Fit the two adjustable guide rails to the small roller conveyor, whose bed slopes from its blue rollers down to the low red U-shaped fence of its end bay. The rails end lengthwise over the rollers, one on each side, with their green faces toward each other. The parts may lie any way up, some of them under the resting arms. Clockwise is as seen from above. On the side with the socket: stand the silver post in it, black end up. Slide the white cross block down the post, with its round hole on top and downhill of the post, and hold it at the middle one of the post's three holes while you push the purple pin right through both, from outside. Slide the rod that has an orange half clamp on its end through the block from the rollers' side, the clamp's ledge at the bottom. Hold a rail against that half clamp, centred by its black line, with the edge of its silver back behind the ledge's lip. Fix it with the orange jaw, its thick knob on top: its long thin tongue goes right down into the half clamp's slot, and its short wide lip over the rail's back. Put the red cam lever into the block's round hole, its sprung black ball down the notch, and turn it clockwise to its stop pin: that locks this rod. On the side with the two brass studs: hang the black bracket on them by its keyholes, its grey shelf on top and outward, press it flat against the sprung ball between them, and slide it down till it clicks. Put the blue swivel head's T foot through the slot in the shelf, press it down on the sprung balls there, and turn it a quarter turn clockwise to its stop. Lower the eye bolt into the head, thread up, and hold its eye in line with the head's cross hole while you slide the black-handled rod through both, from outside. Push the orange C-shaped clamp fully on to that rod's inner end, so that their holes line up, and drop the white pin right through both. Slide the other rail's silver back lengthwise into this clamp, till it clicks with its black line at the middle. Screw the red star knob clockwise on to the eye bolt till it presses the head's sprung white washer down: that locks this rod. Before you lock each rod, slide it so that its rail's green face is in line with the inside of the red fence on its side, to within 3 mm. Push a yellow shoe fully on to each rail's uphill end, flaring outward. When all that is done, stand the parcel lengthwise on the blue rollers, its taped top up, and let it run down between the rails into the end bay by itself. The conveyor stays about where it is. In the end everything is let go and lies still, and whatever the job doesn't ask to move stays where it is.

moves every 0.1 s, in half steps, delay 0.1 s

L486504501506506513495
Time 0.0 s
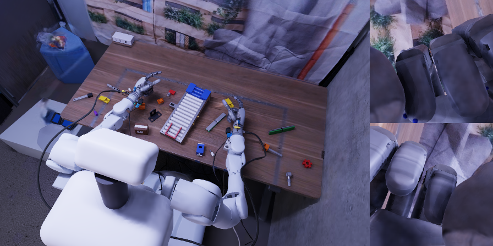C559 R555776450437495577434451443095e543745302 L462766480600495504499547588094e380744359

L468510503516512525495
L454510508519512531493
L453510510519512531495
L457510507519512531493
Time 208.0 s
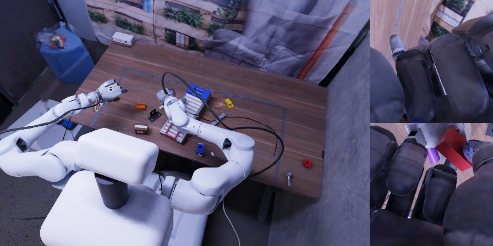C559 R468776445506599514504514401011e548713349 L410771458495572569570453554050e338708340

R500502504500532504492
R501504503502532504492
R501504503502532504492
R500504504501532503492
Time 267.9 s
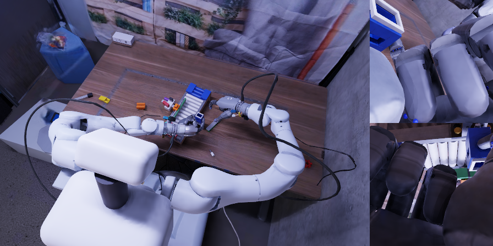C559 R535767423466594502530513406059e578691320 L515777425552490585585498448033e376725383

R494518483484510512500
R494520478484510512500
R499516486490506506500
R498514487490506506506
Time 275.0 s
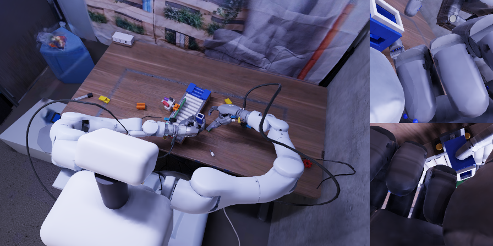C559 R533772417452587490517498401064e578694318 L516779425551488585586499449033e378727382

L498494499
L500492496504500500490
L502490497
L503492499
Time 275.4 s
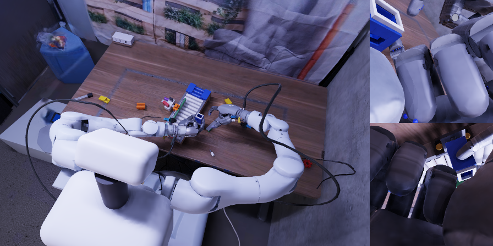C559 R533772417452587490517498401064e578694318 L515779425550488586586502449033e377726382

L503492499
L503492499
L503492499
L503492499
L503492499
L503494499
L503496499
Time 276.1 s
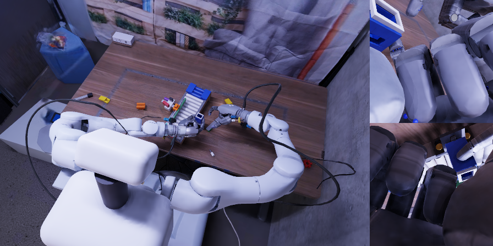C559 R533772417452587490517498401064e578694318 L515778425550487585586502449033e377726382

L501496498
L501496498
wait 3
L502500501499500497490
L501504503499500495490
L499508502
L501508498
L504504498
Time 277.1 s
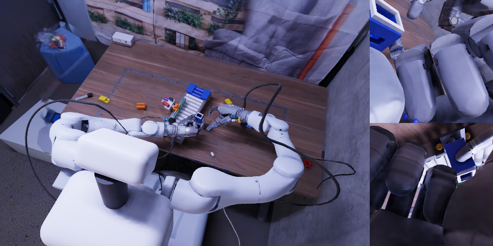C559 R533772417452587490517498401064e578694318 L515778425550486586586499450033e377727382

L503504495
L503504495
L501504494
L500504496
L499504495
L498504496
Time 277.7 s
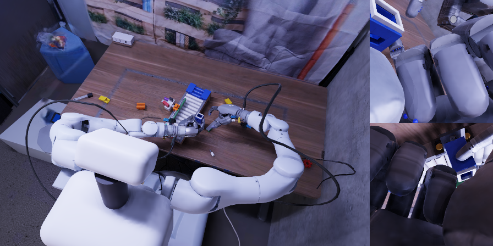C559 R533772417452587490517498401064e578694318 L516779425550486586586499449033e378727382

L497502498
L497502501
hold
L502502501
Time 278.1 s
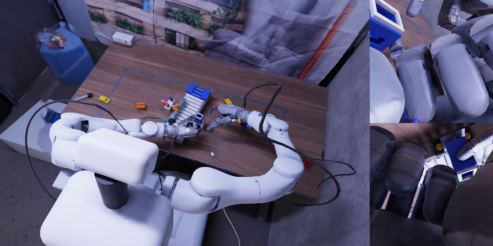C559 R533772417452587490517498401064e578694318 L515779425550486586586499449033e377727382

hold
Le504494509
L502502501e504494509
L502500501
L503502499
L502504501
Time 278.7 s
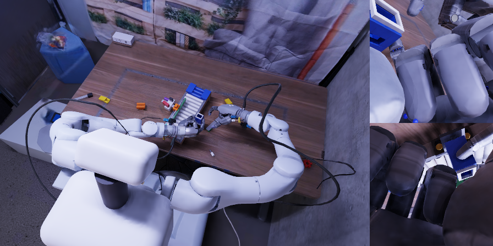C559 R533772417452587490517498401064e578694318 L515779425550487585586499449033e378726383

L500506500
hold
hold
hold
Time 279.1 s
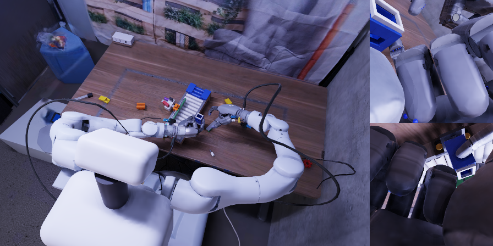C559 R533772417452587490517498401064e578694318 L515780425550486586586499449033e378726383

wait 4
L502504501499500502490
L502508501500498504490
L502508501
L502504501
hold
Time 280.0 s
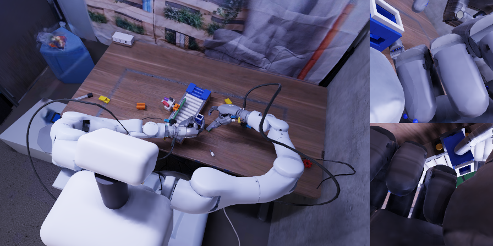C559 R533772417452587490517498401064e578694318 L516781425550487586587500450033e379727383

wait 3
L500504500
L500506500
L500506500502514501490
L500504500502528504490
L499502502503536506490
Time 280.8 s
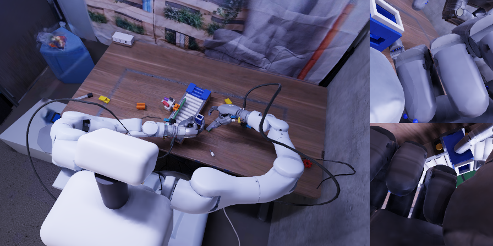C559 R533772417452587490517498401064e578694318 L516781425555487583583501445033e379726383

L499502502501536505490
L499502502502536504490
L499502502502534504490
L499502502501534505490
